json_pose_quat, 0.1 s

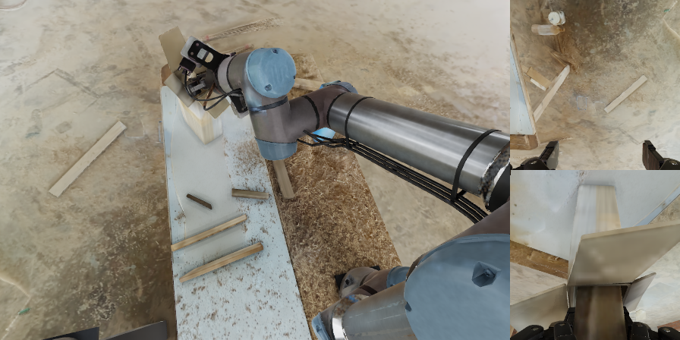R 583 -28 270, 67 36 -65, -48 88 0, 47. L 378 432 433, 47 -1 -88, 0 100 -1, 88. Camera 73 -13 773, 41 -17 -89, -21 -97 9
{"right": {"position": [0.583, -0.028, 0.270], "rotation": [0.408, -0.225, 0.879, 0.103], "gripper": 0.047}, "left": {"position": [0.378, 0.432, 0.433], "rotation": [0.245, -0.002, 0.970, -0.006], "gripper": 0.088}}

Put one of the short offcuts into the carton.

{"right": {"position": [0.582, -0.029, 0.263], "rotation": [0.408, -0.225, 0.879, 0.102], "gripper": 0.007}}
